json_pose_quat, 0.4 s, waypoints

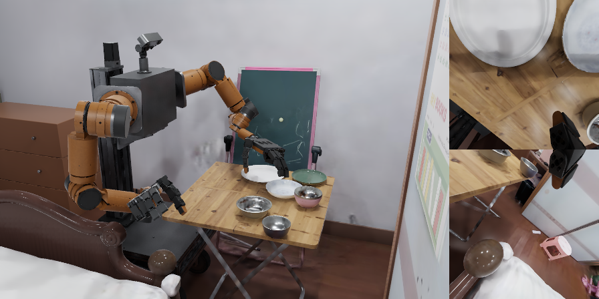R 336 -556 145, 79 -1 -61, 3 100 1, 150, tips -94 -46 167, -184 -207 115, -160 -231 111, -37 -91 43, -19 -109 35. L 499 14 109, -23 -37 -90, 97 4 -26, 151, tips -95 47 167, -184 209 114, -160 232 110, -37 90 44, -18 109 35. Camera 938 -1678 862, -32 88 -34, 94 34 0
{"right": {"position": [0.336, -0.556, 0.145], "rotation": [0.439, 0.016, 0.898, 0.000], "gripper": 0.150, "thumb": [-0.094, -0.046, 0.167], "index": [-0.184, -0.207, 0.115], "middle": [-0.160, -0.231, 0.111], "ring": [-0.037, -0.091, 0.043], "little": [-0.019, -0.109, 0.035]}, "left": {"position": [0.499, 0.014, 0.109], "rotation": [0.043, 0.659, 0.719, -0.219], "gripper": 0.151, "thumb": [-0.095, 0.047, 0.167], "index": [-0.184, 0.209, 0.114], "middle": [-0.160, 0.232, 0.110], "ring": [-0.037, 0.090, 0.044], "little": [-0.018, 0.109, 0.035]}}

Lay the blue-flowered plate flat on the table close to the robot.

{"right": {"index": [-0.184, -0.206, 0.116], "middle": [-0.160, -0.231, 0.112], "ring": [-0.038, -0.091, 0.042], "little": [-0.019, -0.109, 0.034]}, "left": {"position": [0.518, 0.035, 0.103], "rotation": [0.057, 0.727, 0.684, 0.025], "thumb": [-0.094, 0.046, 0.167], "index": [-0.184, 0.208, 0.114], "middle": [-0.159, 0.232, 0.111], "ring": [-0.037, 0.091, 0.043], "little": [-0.019, 0.109, 0.035]}}
